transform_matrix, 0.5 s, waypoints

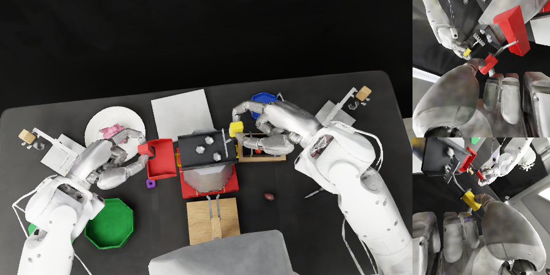R 439 -82 329, 10 86 -50, -99 11 -2, 15, tips -38 -83 195, -37 -105 194, -19 -77 100, 0 -79 94, 19 -84 81. L 442 118 270, 6 -92 -38, 100 9 -4, 15, tips -40 86 193, -39 109 194, -17 76 101, 2 78 95, 21 81 85. Camera 181 25 1073, 32 -5 -95, -16 -99 0
right matrix: -0.039 -0.994 0.105 0.439 -0.502 0.110 0.858 -0.082 -0.864 -0.019 -0.503 0.329; gripper: 0.015; thumb: -0.038 -0.083 0.195; index: -0.037 -0.105 0.194; middle: -0.019 -0.077 0.100; ring: 0.000 -0.079 0.094; little: 0.019 -0.084 0.081
left matrix: -0.067 0.996 0.065 0.442 0.371 0.085 -0.925 0.118 -0.926 -0.038 -0.375 0.270; gripper: 0.015; thumb: -0.040 0.086 0.193; index: -0.039 0.109 0.194; middle: -0.017 0.076 0.101; ring: 0.002 0.078 0.095; little: 0.021 0.081 0.085

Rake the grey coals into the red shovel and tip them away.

right matrix: -0.040 -0.994 0.105 0.439 -0.503 0.111 0.857 -0.082 -0.864 -0.019 -0.504 0.305; gripper: 0.000
left matrix: -0.066 0.996 0.067 0.442 0.372 0.087 -0.924 0.100 -0.926 -0.036 -0.376 0.270; gripper: 0.000
